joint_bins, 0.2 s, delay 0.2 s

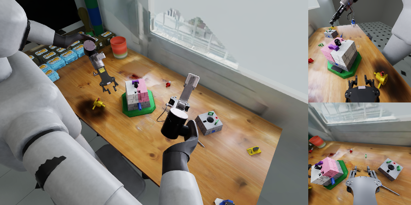R joints 38 80 -59 -122 93 15 -18, 467 -213 166, 74 39 -54, 35 -92 -18, 42. L joints -79 63 111 -91 -46 -11 -55, 341 156 60, -14 -76 -64, -98 18 1, 29. Camera 49 -447 735, 45 43 -78, 69 -73 0

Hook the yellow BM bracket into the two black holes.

131 129 130 137 140 136 121 154 128 128 128 128 128 128 128 105
